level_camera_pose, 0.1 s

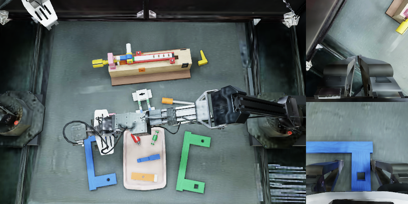R -195 979 117, -48 87 -9, -17 0 98, 53. L -321 766 459, 5 100 9, 61 4 -79, 1. Camera 993, 1 97 25, 100 -1 0
R451745279452587491483500598053 L420691365505600509561504421001

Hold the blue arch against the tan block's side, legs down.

R449744285449586493487501599054
